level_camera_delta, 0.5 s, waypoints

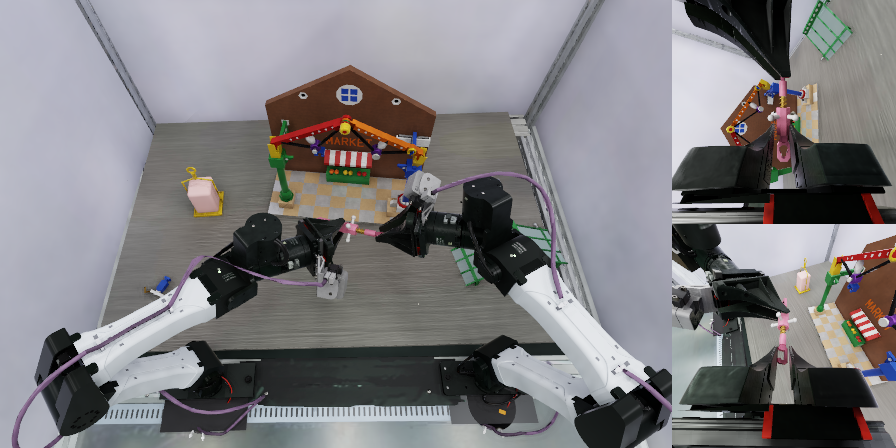R 74 686 376, -93 24 29, 31 7 95, 16. L -7 703 396, 88 24 40, -3 89 -46, 20. Camera 966, -2 87 50, 100 2 0

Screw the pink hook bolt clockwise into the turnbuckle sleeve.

R499502497528495490484 L500502500500499501480
